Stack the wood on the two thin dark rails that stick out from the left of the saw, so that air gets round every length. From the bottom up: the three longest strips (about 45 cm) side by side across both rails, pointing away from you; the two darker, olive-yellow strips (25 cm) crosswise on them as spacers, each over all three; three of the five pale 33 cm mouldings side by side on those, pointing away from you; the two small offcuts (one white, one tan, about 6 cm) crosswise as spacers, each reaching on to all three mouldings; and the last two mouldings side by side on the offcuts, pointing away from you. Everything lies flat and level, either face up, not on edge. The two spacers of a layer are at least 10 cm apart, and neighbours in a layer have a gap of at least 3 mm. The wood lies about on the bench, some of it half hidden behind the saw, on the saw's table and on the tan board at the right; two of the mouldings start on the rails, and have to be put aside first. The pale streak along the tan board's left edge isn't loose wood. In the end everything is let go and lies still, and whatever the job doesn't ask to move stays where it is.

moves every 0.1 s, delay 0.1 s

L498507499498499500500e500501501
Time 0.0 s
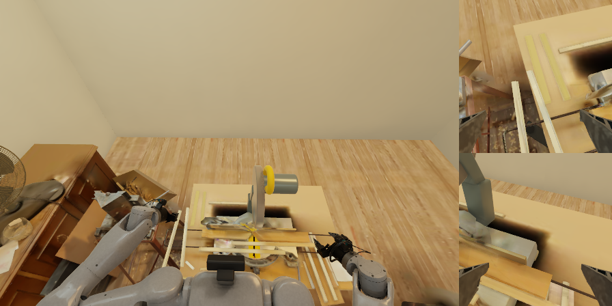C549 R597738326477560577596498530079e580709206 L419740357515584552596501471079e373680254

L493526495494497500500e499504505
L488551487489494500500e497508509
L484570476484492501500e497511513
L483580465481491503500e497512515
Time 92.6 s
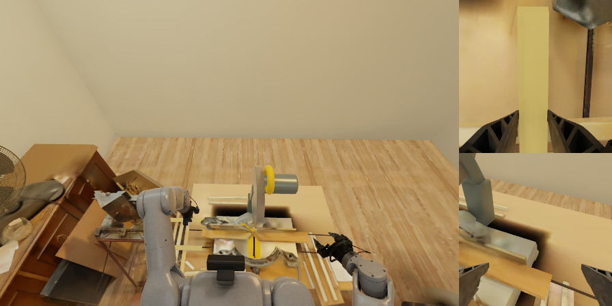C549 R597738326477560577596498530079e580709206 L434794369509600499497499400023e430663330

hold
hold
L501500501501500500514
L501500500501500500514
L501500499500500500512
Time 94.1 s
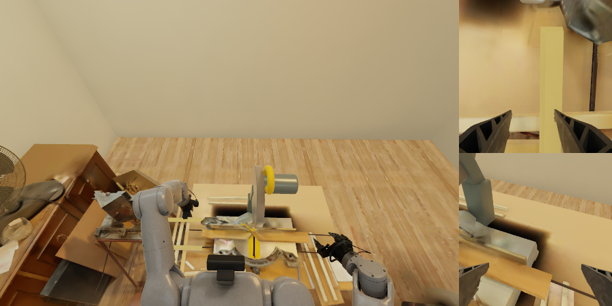C549 R597738326477560577596498530079e580709206 L435786375513599498498498400036e429660329

L502501503500501500500e501502501
L509504509501503501500e504507504
L519508517501507503500e508514509
L530511524502509503500e511522512
L541514530503510502500e514529514
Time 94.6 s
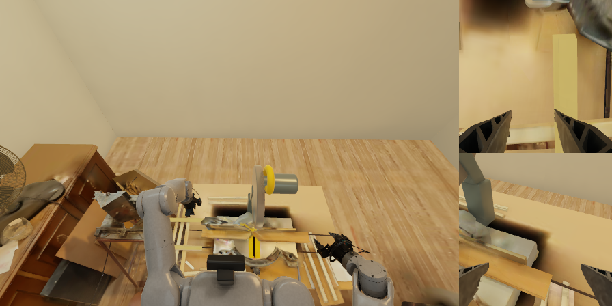C549 R597738326477560577596498530079e580709206 L440787380510599499492500400036e431664331

L549516532503509501500e517535515
L556518532503508500500e518540514
L559518529504505499500e519543512
L559517525504502498500e519544509
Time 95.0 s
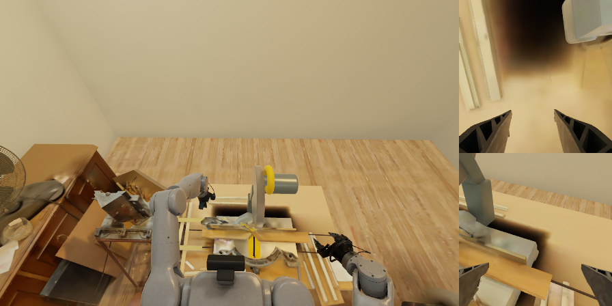C549 R597738326477560577596498530079e580709206 L458793394508600503480504402036e437678336

L555516520502499497500e519545505
L548516515501495496500e518544502
L538517511500493496500e516541499
L528516506499492496500e513536497
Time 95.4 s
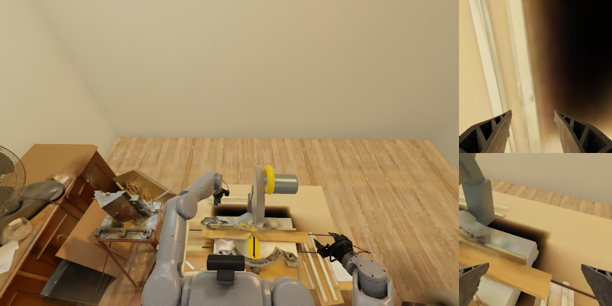C549 R597738326477560577596498530079e580709206 L478799403510599507484508402036e444694338

L519515502499492496500e510529496
L512512500498493497500e508521497
L506508499498496499500e506514497
L503504499e503506499
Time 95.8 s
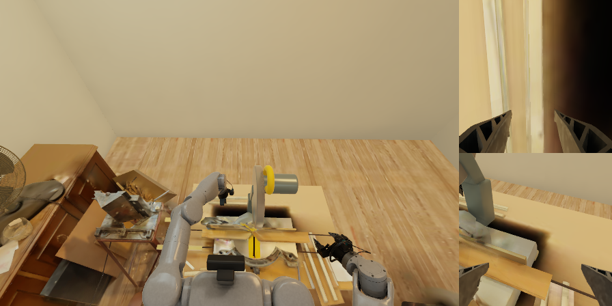C549 R597738326477560577596498530079e580709206 L484803405514599506494507400036e448705338

L501502499
hold
hold
hold
